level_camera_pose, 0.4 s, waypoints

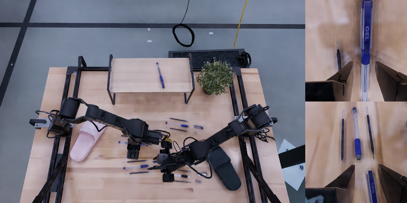R 22 1005 140, -71 71 -2, -3 -1 100, 25. L -81 1032 238, -9 100 1, -11 0 -99, 23. Camera 1051, 1 91 41, 100 -1 0
R506751285429571498497499600025 L480758310491600501489500401023

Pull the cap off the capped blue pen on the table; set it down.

R506750294429571504504499600026 L471757310538592496489500401024
